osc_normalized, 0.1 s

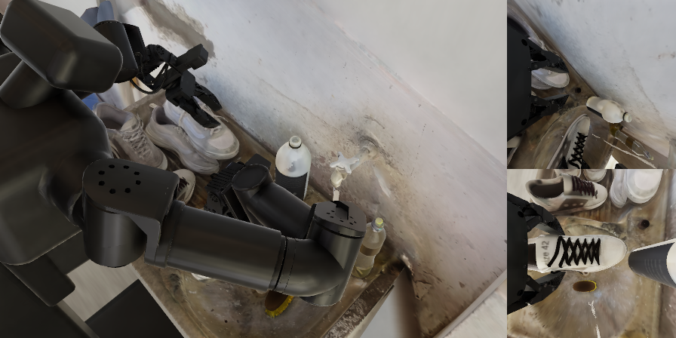R 251 -134 96, -1 6 -100, 15 -99 -6, 87. L 431 118 190, 44 -43 -79, -71 -71 0, 55. Camera -73 -573 1137, 39 42 -82, 73 -68 0

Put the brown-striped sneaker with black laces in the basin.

[0.022, -0.097, -0.044, 0.011, -0.002, -0.006, 0.12, 0.000, 0.000, 0.000, 0.000, 0.000, 0.000, -0.08]
